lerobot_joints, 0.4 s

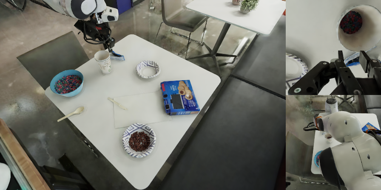R joints 20 41 -8 -91 7 136 11, 691 167 157, 5 2 -100, 5 100 2, 34. Camera 313 -405 650, 43 37 -82, 64 -77 -1
{"j1.pos": 20.2, "j2.pos": 41.3, "j3.pos": -8.0, "j4.pos": -91.4, "j5.pos": 7.3, "j6.pos": 136.3, "j7.pos": 11.3, "grip.pos": 39}

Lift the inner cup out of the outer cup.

{"j1.pos": 22.8, "j2.pos": 38.9, "j3.pos": -8.6, "j4.pos": -95.4, "j5.pos": 7.0, "j6.pos": 135.3, "j7.pos": 15.4, "grip.pos": 39}
